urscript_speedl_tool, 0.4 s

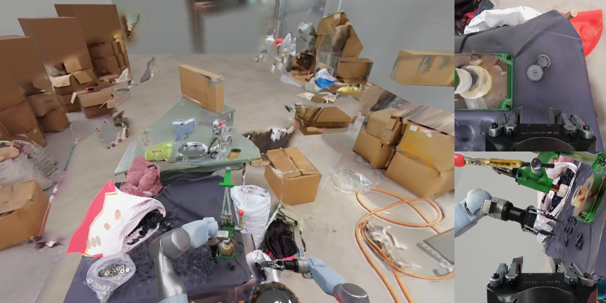R 191 1180 677, -100 -6 1, -5 94 33, 44. L -55 1230 734, 13 99 2, -8 3 -100, 44. Camera 1282, 0 55 84, 100 0 0

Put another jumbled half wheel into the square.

speedl(in_tool([0.000, 0.000, 0.000, 0.00, 0.00, 0.00]), a=5) # right
rq_move(145) # right
speedl(in_tool([0.127, -0.003, 0.062, -0.10, -0.25, 0.50]), a=5) # left
rq_move(145) # left
